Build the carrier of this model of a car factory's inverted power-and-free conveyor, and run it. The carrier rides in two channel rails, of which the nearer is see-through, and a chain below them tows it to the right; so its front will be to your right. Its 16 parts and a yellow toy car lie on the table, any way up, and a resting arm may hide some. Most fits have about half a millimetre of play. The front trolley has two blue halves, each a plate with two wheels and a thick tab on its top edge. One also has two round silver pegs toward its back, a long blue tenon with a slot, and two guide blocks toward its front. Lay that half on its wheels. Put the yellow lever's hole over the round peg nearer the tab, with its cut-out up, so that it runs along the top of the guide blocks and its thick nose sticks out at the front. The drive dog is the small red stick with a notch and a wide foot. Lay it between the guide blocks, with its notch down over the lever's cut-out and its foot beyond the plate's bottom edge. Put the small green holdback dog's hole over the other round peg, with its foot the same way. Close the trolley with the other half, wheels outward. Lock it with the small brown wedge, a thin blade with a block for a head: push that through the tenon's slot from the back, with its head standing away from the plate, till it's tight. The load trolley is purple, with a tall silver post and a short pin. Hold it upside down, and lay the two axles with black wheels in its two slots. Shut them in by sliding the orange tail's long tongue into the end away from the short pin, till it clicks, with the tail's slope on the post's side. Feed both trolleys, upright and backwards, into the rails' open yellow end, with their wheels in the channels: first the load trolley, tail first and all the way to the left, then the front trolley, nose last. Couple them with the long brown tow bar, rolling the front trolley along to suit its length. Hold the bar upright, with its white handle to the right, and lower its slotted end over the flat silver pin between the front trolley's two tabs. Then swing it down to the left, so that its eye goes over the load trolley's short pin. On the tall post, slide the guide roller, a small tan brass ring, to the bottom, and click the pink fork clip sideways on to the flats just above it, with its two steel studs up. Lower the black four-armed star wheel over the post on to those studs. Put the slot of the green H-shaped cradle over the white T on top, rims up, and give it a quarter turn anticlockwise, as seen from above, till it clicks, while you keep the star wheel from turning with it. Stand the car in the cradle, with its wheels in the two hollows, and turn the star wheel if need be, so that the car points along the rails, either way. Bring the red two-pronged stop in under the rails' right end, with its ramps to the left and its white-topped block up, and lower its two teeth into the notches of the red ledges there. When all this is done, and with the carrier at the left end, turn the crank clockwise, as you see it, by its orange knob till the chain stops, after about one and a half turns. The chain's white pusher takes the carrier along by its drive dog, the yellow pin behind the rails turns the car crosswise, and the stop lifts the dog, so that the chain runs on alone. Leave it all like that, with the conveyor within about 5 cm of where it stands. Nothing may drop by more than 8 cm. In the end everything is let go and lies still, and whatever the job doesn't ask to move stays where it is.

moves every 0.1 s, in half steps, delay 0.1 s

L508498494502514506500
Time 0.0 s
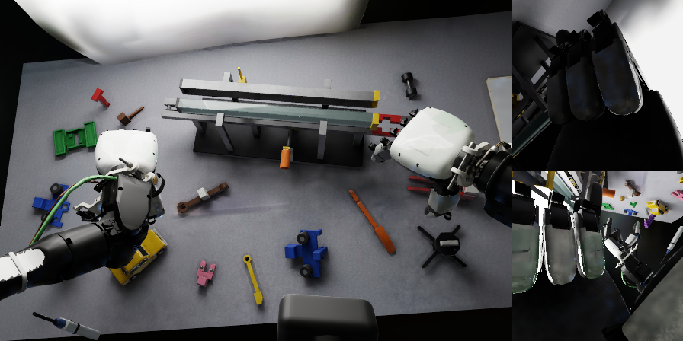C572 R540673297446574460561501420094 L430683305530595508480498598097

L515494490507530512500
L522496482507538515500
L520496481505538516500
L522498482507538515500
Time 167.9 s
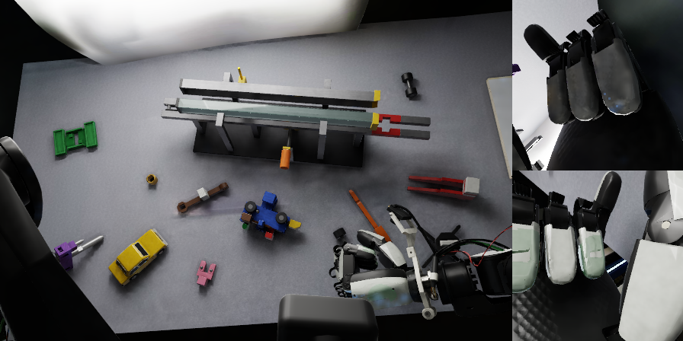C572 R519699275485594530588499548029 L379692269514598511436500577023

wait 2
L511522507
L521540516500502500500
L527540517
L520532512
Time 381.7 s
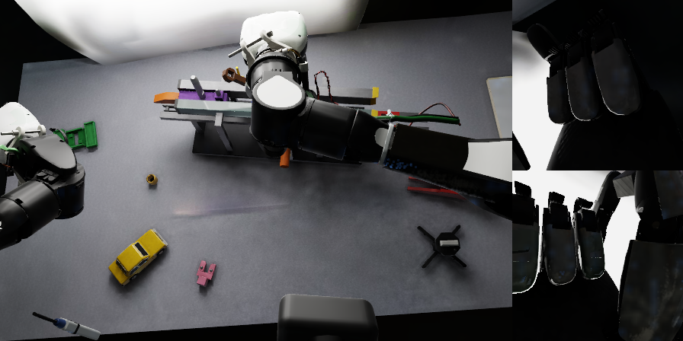C572 R483659337436577506490500400016 L387671318511586550420477555030

R470506501499500486490
R477508501500500487490
R484510500499500486490
R486514499497500487490
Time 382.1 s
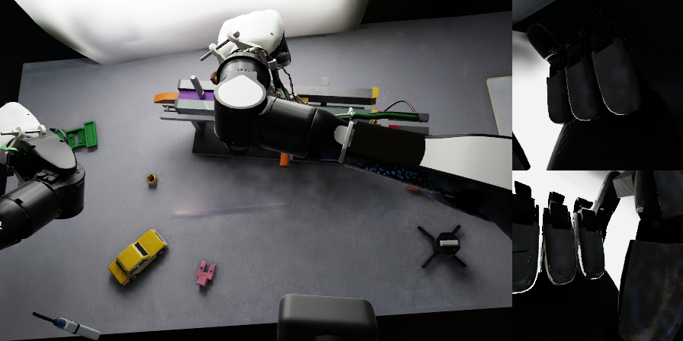C572 R479660337443582506491501400016 L387671318511586550420477555030

R486516499497500487490
R489514499498500491490
R490512498
R493512498
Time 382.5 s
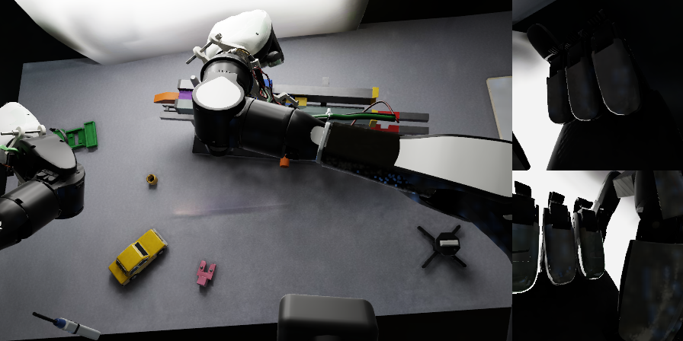C572 R477660337449586506491502400016 L387671318511586550420477555030

R499512498
R502512499
R503510497
R503510497
R503510497
R503510497
R503510497
R503510497
R503510497
R503510497498500494490
R503510497497498490490
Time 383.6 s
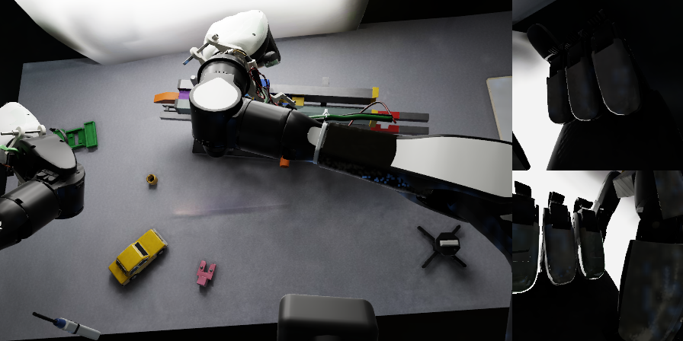C572 R477660337449586506492502400016 L387671318511586550420477555030

R502510499496498485490
R502510499497500484490
R502508499497500484490
R503508497497500484490
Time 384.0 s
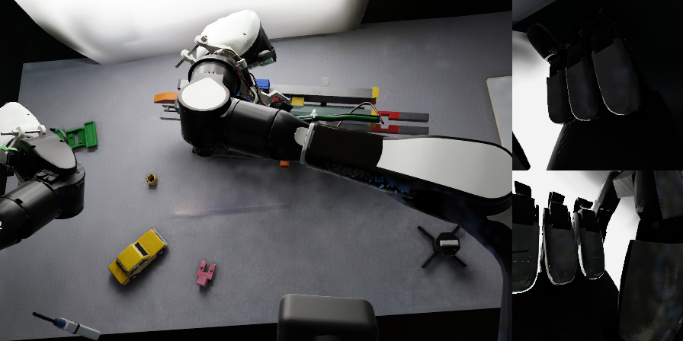C572 R476661337457590504494502400016 L387671318511586550420477555030

R503508500497500484490
R503508500497500484490
R499508498499502486490
R499508498499502486490
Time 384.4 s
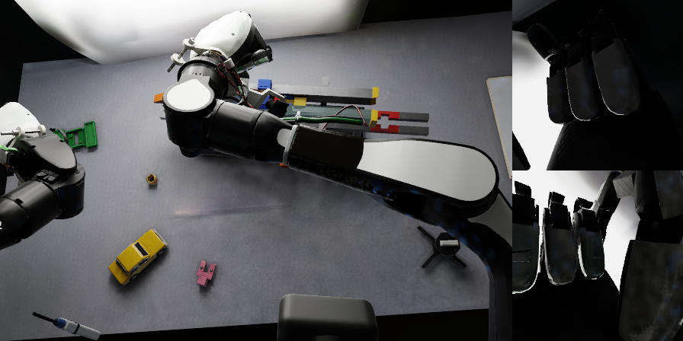C572 R476661337466594503495501400016 L387671318511586550420477555030

R497508500497502484490
R497510500497502484490
R497506500500502490490
R496504498
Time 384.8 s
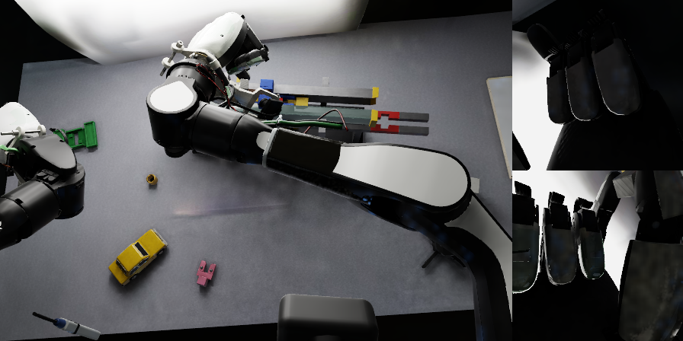C572 R476662337476597502494501400016 L387671318511586550420477555030

R497504500
hold
hold
hold
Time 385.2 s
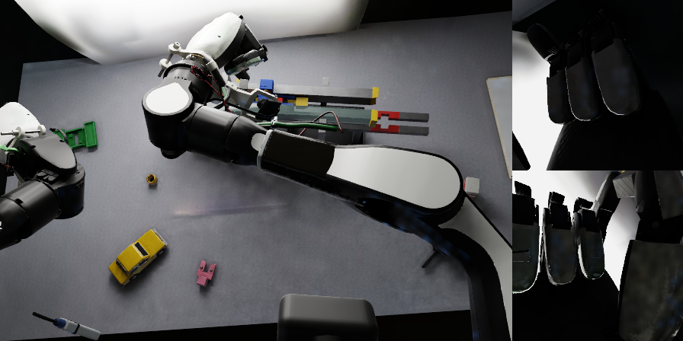C572 R476662337477597502494501400016 L387671318511586550420477555030

R500502500498498501514
R499502498498498501514
R500502500498500501511
R503496500502500499507
R501492502502500499506
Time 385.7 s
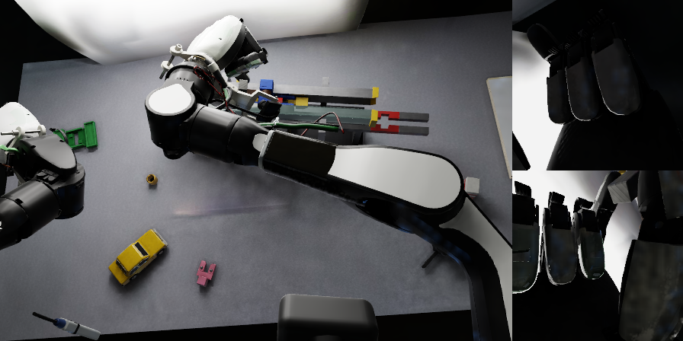C572 R476664337476597501495499400020 L387671318511586550420477555030

R500492503502500499505
R500492503501500502505
R498478501
R501466502
R498438501
R494418499
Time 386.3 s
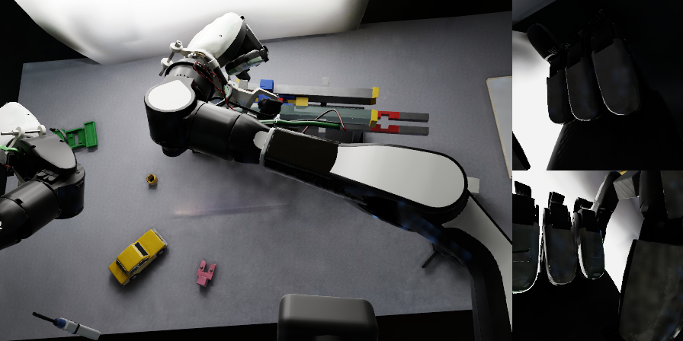C572 R477660337476597500494499400021 L387671318511586550420477555030

R492438499
R493470501
R494492499
R497502497
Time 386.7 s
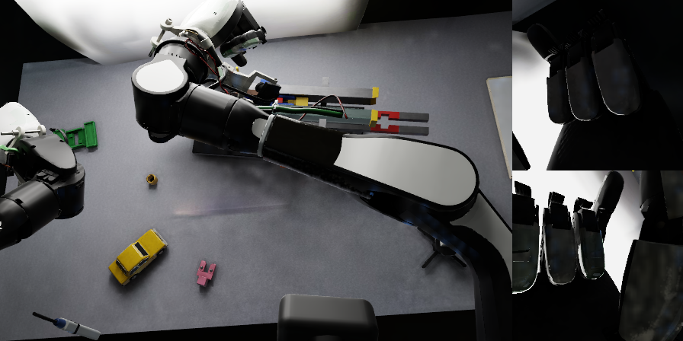C572 R476651338475597502494500400021 L387671318511586550420477555030

R496502498
hold
hold
hold
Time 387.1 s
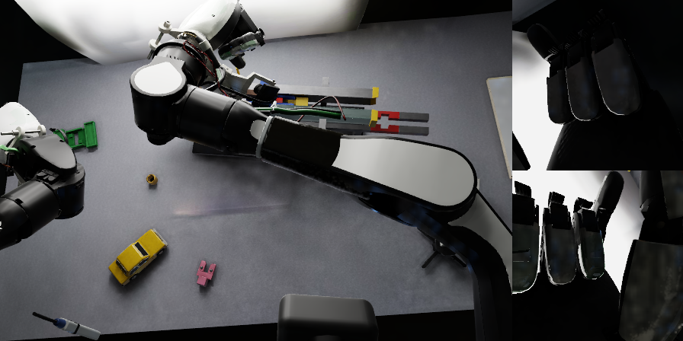C572 R475651337475597501494500400021 L387671318511586550420477555030

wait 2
R503510500501500514505
R504522502501502530505
R510526502501500533505
R519526505501500533500
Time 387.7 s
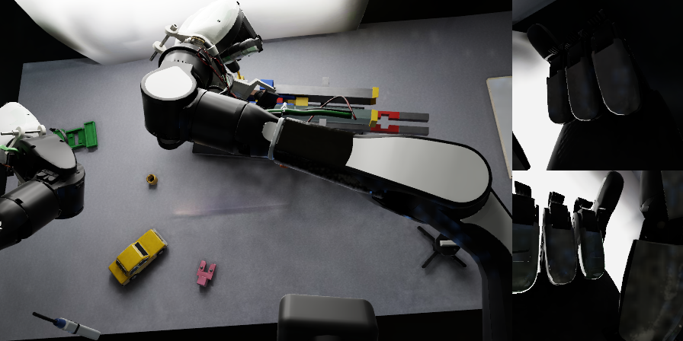C572 R474654337460592502494500400022 L387671318511586550420477555030

R518524506501500530500
R518524506502500524500
R515524506503502513500
R515526506
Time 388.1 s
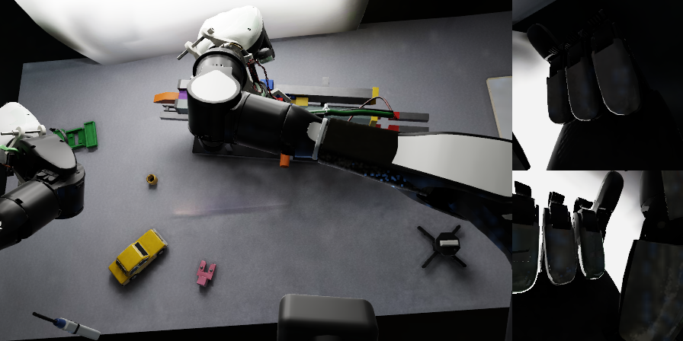C572 R475659337445583504494500400022 L387671318511586550420477555030

R507522502
R497518497
R495510497500498500475
R494504499500498500475
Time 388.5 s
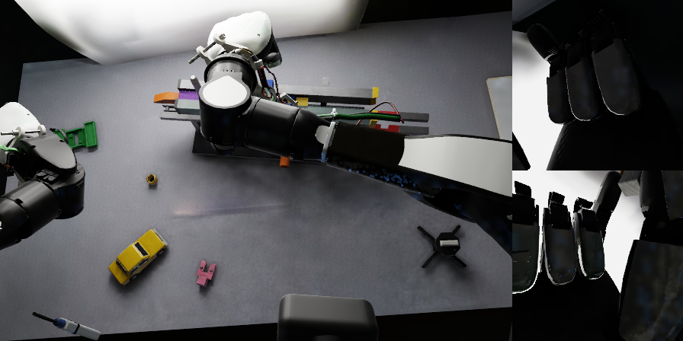C572 R476662338445583504493500400017 L387671318511586550420477555030

R497500500500500500486
R497500500500500500486
R497500500500500500486
R503494500501500507490
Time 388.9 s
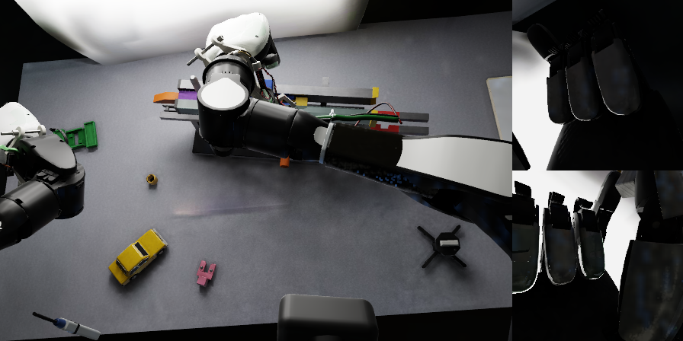C572 R476662338445583504493501400016 L387671318511586550420477555030

R506488501501502514490
R513492500502504512490
R518500500500506503490
R518504500499508498490
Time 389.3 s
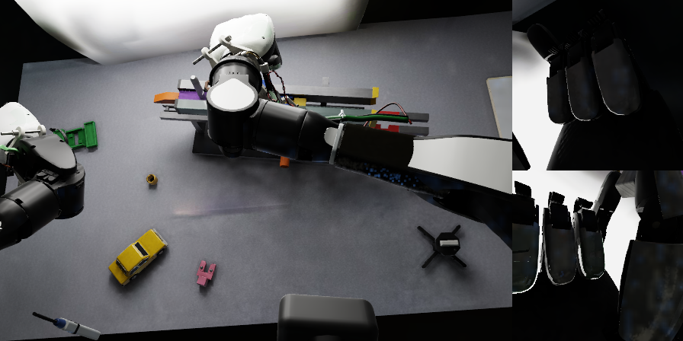C572 R477662337440580505492501400016 L387671318511586550420477555030

R513504500499508498490
R508502501
R504500499
hold
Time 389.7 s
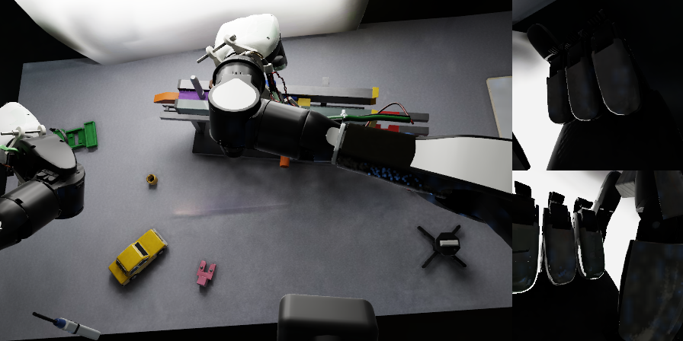C572 R478662337441580507489501401016 L387671318511586550420477555030

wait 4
R500502500503500495490
R497502500507498489490
R493504498506498485490
R487504497504496486490
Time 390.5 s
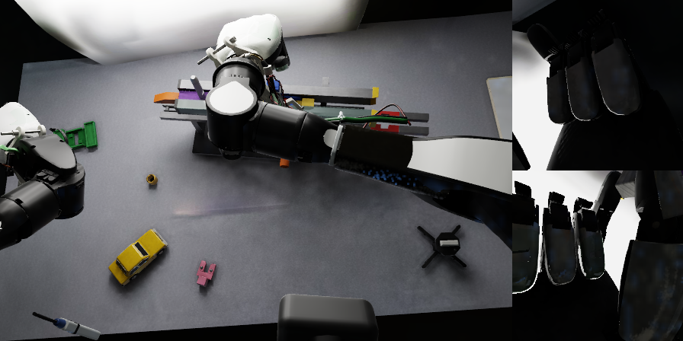C572 R479662337445583509488503401016 L387671318511586550420477555030

R486504499501498486490
R487504500500498487490
R487504500500498487490
R487504500499498486490
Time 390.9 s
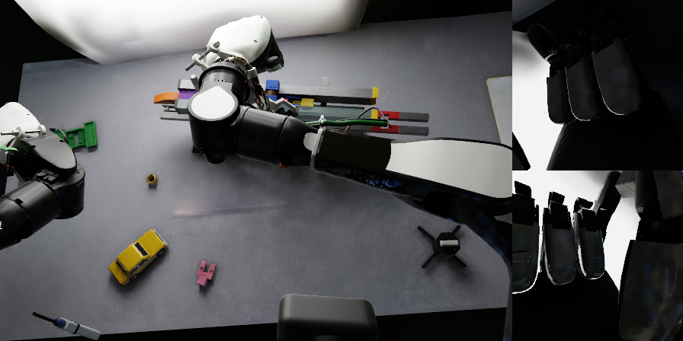C572 R478663337453588509489504401016 L387671318511586550420477555030

R490502500501498492490
R492500499
R494500499
hold
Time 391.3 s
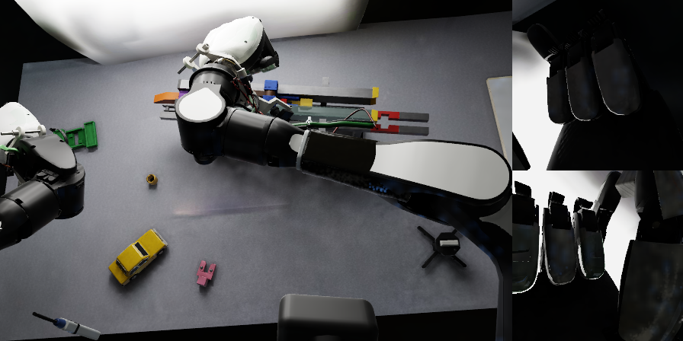C572 R477663337457590508490504401016 L387671318511586550420477555030

hold
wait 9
R501500502500500500520
R500500500500500500520
R500500500500500500517
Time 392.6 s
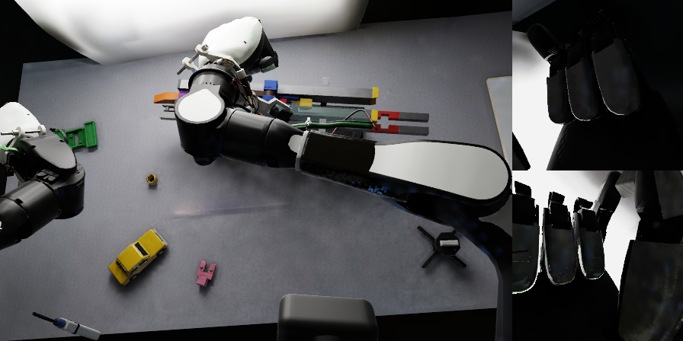C572 R477663337457590509490505401021 L387671318511586550420477555030

R502500499499500498510
R500500500499500498507
R500500500498502501506
R500500500498502501505
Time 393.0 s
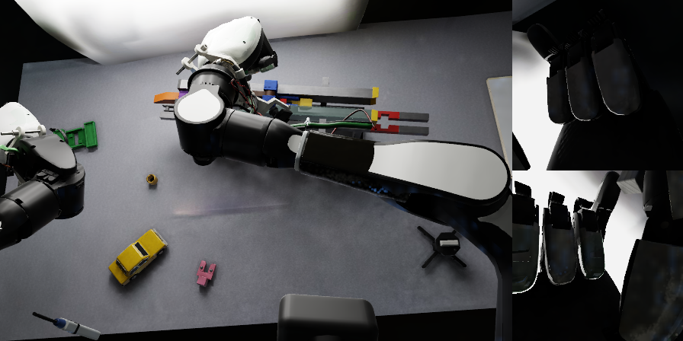C572 R477663337457590509490505401027 L387671318511586550420477555030

hold
R503484500
R504470499
R507442499
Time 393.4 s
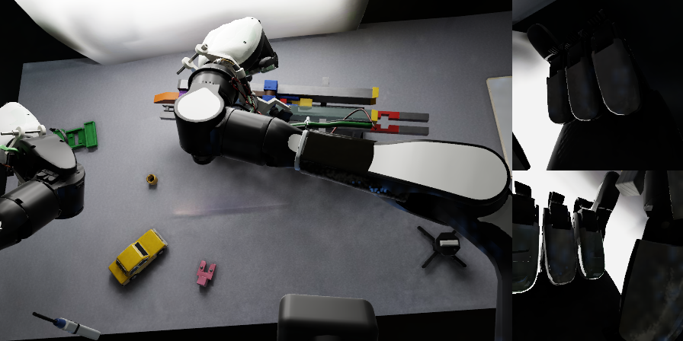C572 R477662337458590507490503401027 L387671318511586550420477555030

R509420498
R506440501
R503470503
R501494502
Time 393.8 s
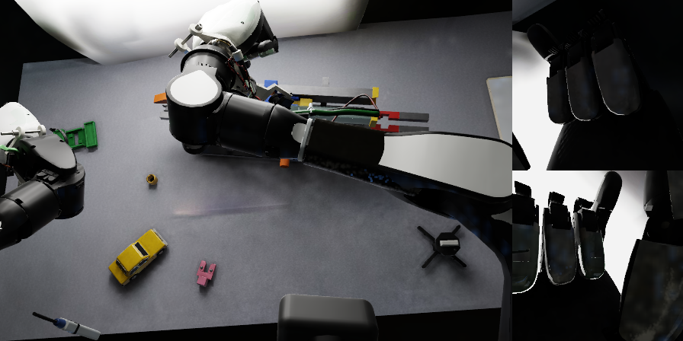C572 R477651337457590509490505401027 L387671318511586550420477555030

R503504497
hold
hold
hold
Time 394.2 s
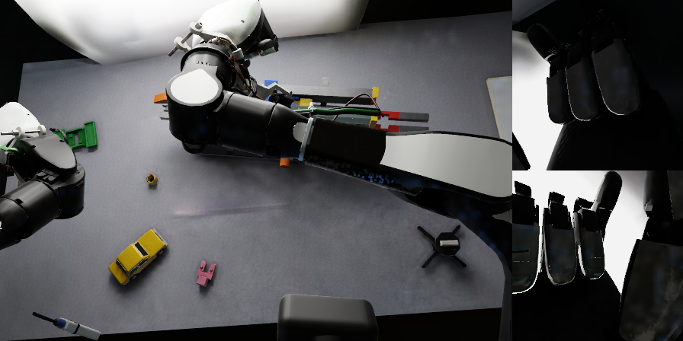C572 R478651337457590509490505401027 L387671318511586550420477555030

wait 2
L519514498502508493500
L539530494504514486500
L550544485500518484500
L556552483500520482500
L544542485500516487500
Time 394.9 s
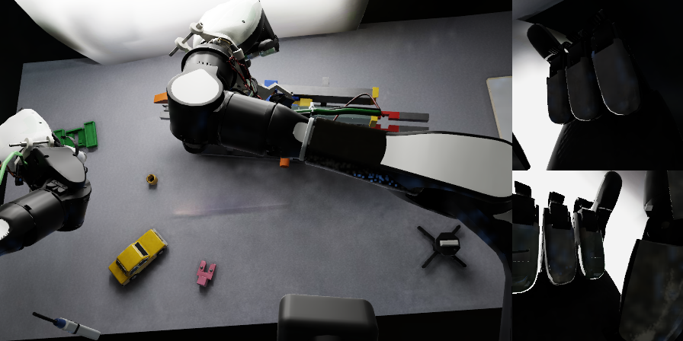C572 R478651337457590509490505401027 L396677318526580554423484561030

L543544483498518488500
L550546488502518483500
L544544485500516487500
L547548485499518486500
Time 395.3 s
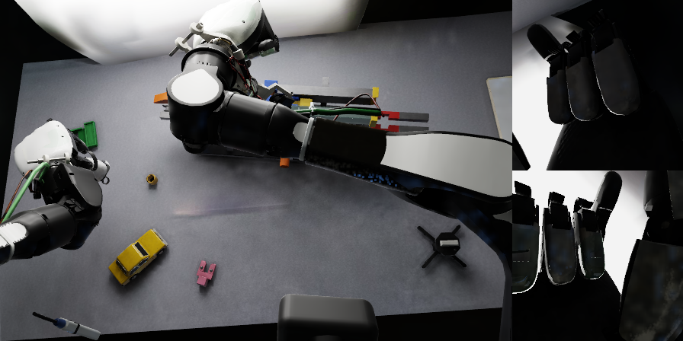C572 R478651337457590509490505401027 L404685316539576551429490569030

L548548486503520485500
L544548487501518486500
L537542488501514489500
L528530493502510490500
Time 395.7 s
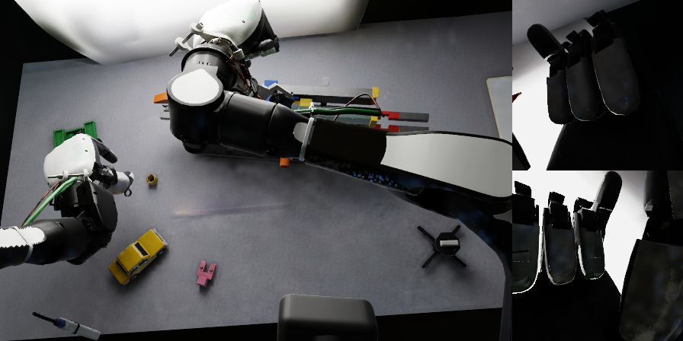C572 R478651337457590509490505401027 L414693314553570548436496577030

L522524492502510493500
L516520495501508494500
L513518497500506497500
L510514497500504497500
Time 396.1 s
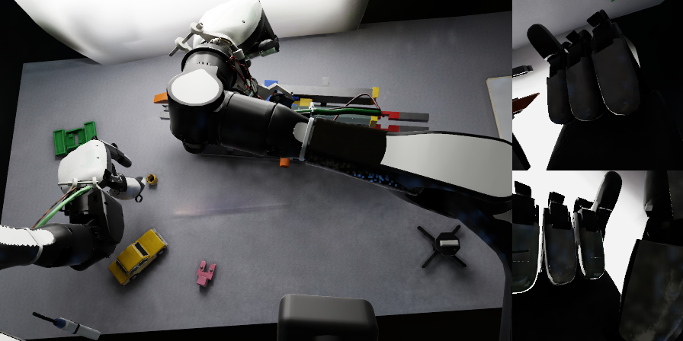C572 R478651337457590509490505401027 L418697313559567546440498580030

L510512497502504496500
L510512497502504496500
L510512497500504497500
L509510498
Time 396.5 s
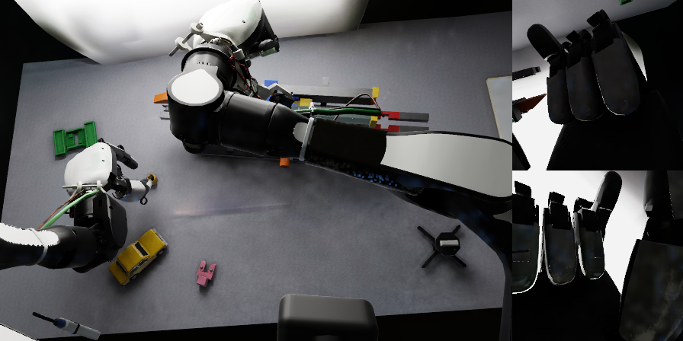C572 R478651337457590509490505401027 L420699312562565545442499582030

L504504499
hold
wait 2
L503516503
L504530505
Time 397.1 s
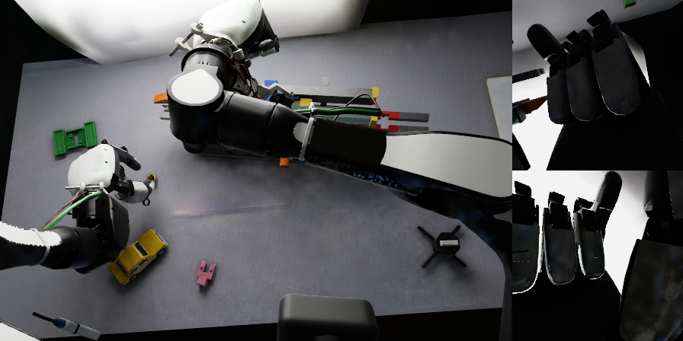C572 R478651337457590509490505401027 L420700313562565544443498582030

L507534505
L507524502
L505518503
L503516503
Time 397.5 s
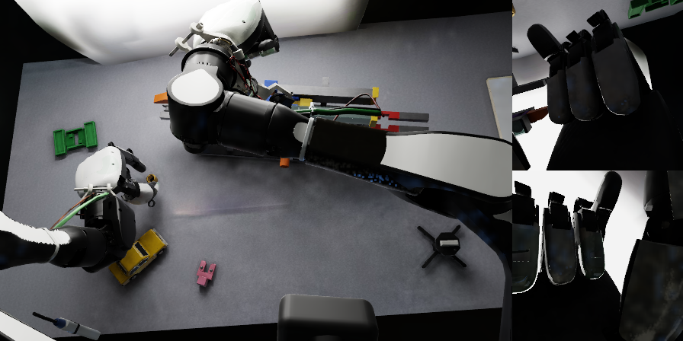C572 R478651337457590509490505401027 L421705313562565544443499582030

L503516503
L504514502
L503514503
L501514502502500499492
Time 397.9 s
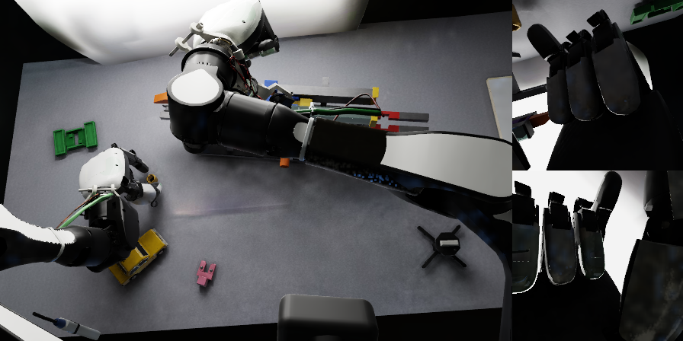C572 R478651337457590509490505401027 L421708313562565544443499582030

L500514500502500499492
L502510499500500500494
L500504497
hold
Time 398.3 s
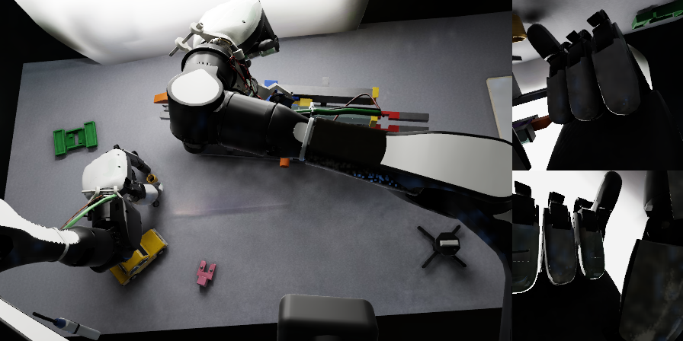C572 R478651337457590509490505401027 L422709313562564544443499582026

hold
hold
L498500501
L498502501
hold
L500504500
L500504500
L500500500
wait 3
L500500500500500500476
L500500500500500500476
L500500500500500500486
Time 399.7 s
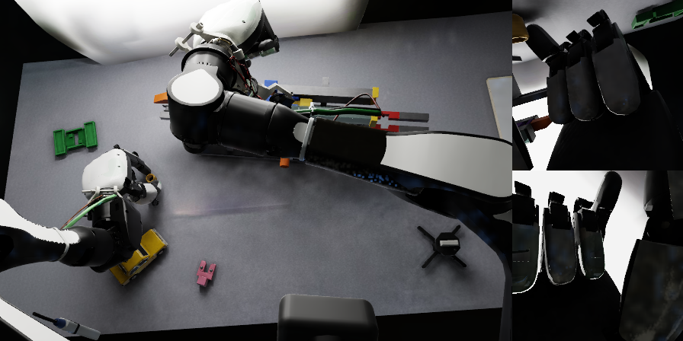C572 R478651337457590509490505401027 L421709313562564545443499582017

L500500500500500500486
L500500500500500500486
L500488500
L500476500
L498452501
L500434503
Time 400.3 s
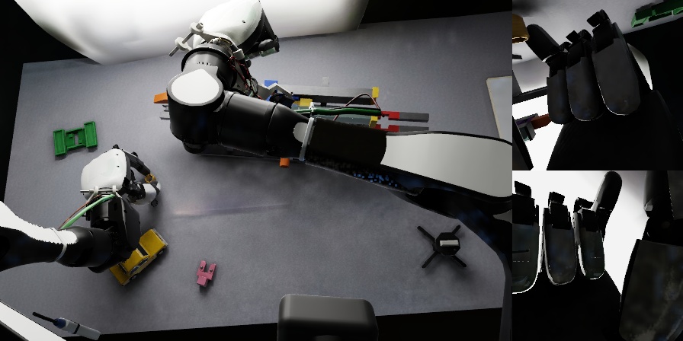C572 R478651337457590509490505401027 L421706313562565543443500582017

L499450506
L497476505
L500494500
hold
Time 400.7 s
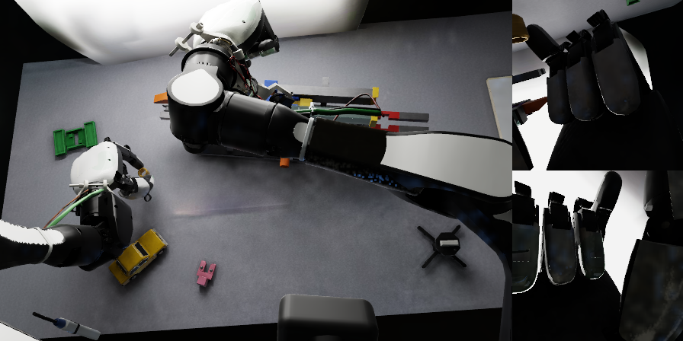C572 R478651337457590509490505401027 L421700313562565544443498582017

hold
hold
hold
R515506496501486504500 L517476499493510498490
R532514492502472509500 L535452495486520496490
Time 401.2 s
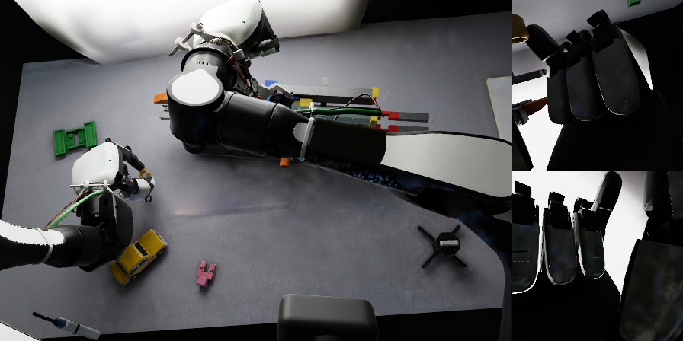C572 R478651336456589507493505400027 L422700312563566541444501583017

R537514495501478507500 L528450500492516496490
R554516497501484507500 L525446503496514495490
R559518496502480509500 L537444501495518494490
R566522493502476509500 L545434502495522491490
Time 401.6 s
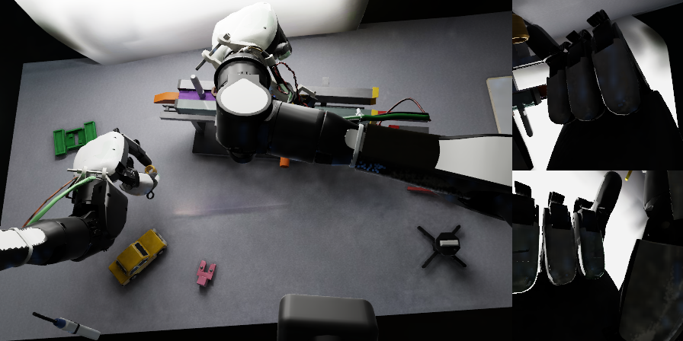C572 R484654334450587500510506401027 L430690312570565528456508589017

R554516497499488506500 L525454503498514494490
R562516494499490506505 L521454504501512494490
R565520485499482508505 L533448502502518493490
R578526478499478511505 L543436506504522489490
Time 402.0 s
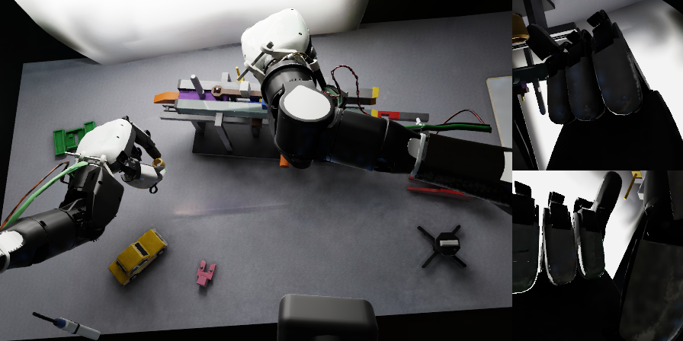C572 R492657332445583493523507403028 L437680313577561519467511594017

R566520490499490506505 L524458504502512493490
R571516486499494506505 L522460508503512495490
R567516474499488508505 L529454510504516492490
R573520466499484508500 L537440514507518487490
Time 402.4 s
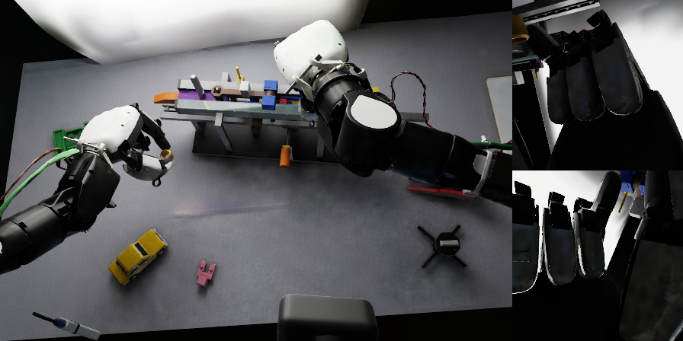C572 R503660328442580487532508406028 L443671314581557512479510597017

R564518481498494504500 L520460509506512492490
R565516478498496504500 L519464513506514492490
R564514468499490506500 L524462514506518492490
R571516458498488507500 L534454519510520490490
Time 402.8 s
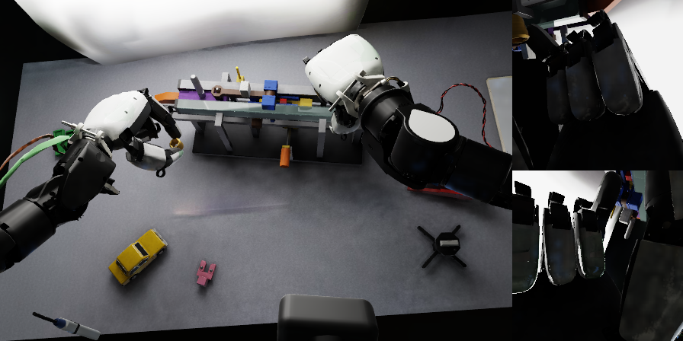C572 R513663323439578482539509408029 L449663316585552504491507599017

R562514475 L521470514506514492490
R563512472498496501500 L518474516505514493490
R559512462500490503500 L521472519506520495490
R563512451499486506500 L526464525509522492490
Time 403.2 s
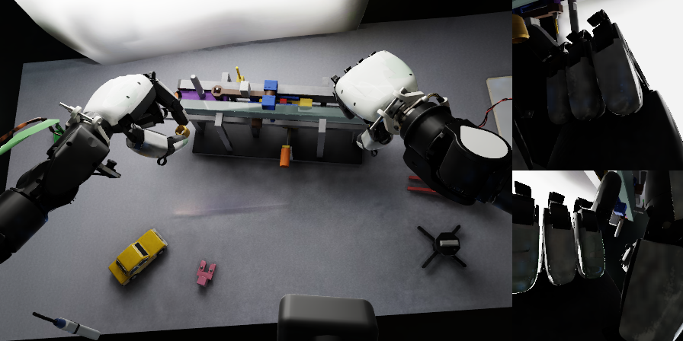C572 R524666315438575476546510411029 L453656319588547495505501600017

R557510469498494501500 L518478519506514495490
R559510465497494500500 L516482523504516499490
R556508455496488501500 L517482527506524501490
R557510443495484504500 L520474538508526501490
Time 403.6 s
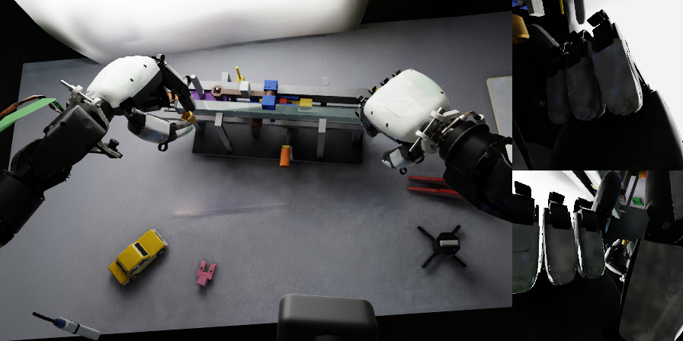C572 R531667308439573471551509415029 L455652323587548487517497599017

R564514448494484499500 L515480547505526503490
R560516454494482499500 L509490549502526509490
R550514460494482499500 L508494548502522509490
R535510479496492498500 L508496529502512506490
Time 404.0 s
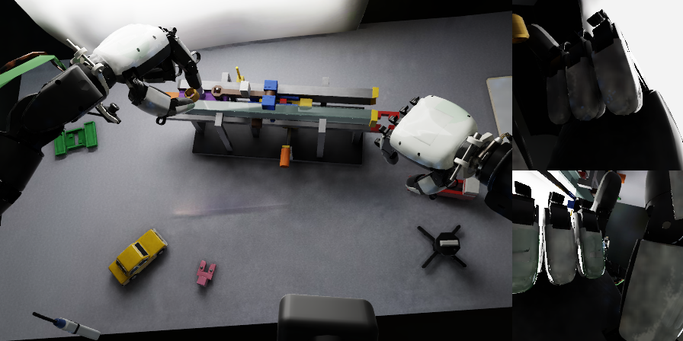C572 R540670299442571460562507422029 L457650331581552474533495594017

R521504494 L502502524497508505490
R508502501 L496508524496510508490
L496508529496508508490
L499506524498506507490
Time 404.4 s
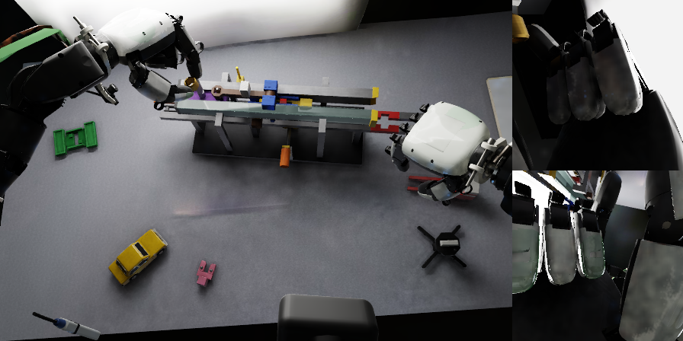C572 R542670298443571460562506422029 L456651335577555469538499593017

L501504517498506504490
L501504514498504504490
L499504514498504504490
L500504516498504504490
